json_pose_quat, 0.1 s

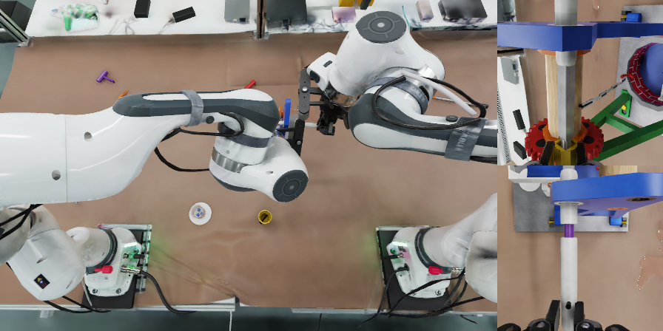R 335 -169 291, 5 1 -100, 99 -10 5, 14. L 351 31 284, 74 17 -65, -67 5 -74, 18. Camera -10 28 930, 33 2 -94, 0 -100 -3
{"right": {"position": [0.335, -0.169, 0.291], "rotation": [0.015, 0.740, 0.672, 0.023], "gripper": 0.014}, "left": {"position": [0.351, 0.031, 0.284], "rotation": [0.351, -0.652, 0.634, -0.224], "gripper": 0.018}}

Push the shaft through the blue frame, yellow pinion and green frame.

{"right": {"position": [0.337, -0.163, 0.292], "rotation": [0.014, 0.741, 0.671, 0.021], "gripper": 0.000}, "left": {"gripper": 0.000}}
